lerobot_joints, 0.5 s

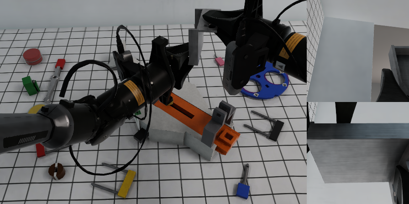R joints 19 90 -58 -46 -34 -52, 426 -48 302, 70 70 -12, 8 9 99, 4. L joints -30 106 -55 26 -49 -113, 422 -16 230, 70 -72 1, 7 8 99, 27. Camera 17 48 581, 64 1 -77, -1 -100 -2
{"right_j1.pos": 18.7, "right_j2.pos": 90.2, "right_j3.pos": -57.8, "right_j4.pos": -45.6, "right_j5.pos": -34.0, "right_j6.pos": -51.9, "right_grip.pos": 4, "left_j1.pos": -30.3, "left_j2.pos": 105.6, "left_j3.pos": -55.1, "left_j4.pos": 26.2, "left_j5.pos": -49.4, "left_j6.pos": -113.2, "left_grip.pos": 27}

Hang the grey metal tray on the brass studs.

{"right_j1.pos": 18.7, "right_j2.pos": 90.2, "right_j3.pos": -57.8, "right_j4.pos": -45.6, "right_j5.pos": -34.0, "right_j6.pos": -51.9, "right_grip.pos": 0, "left_j1.pos": -30.8, "left_j2.pos": 107.4, "left_j3.pos": -58.1, "left_j4.pos": 25.7, "left_j5.pos": -47.3, "left_j6.pos": -113.4, "left_grip.pos": 26}
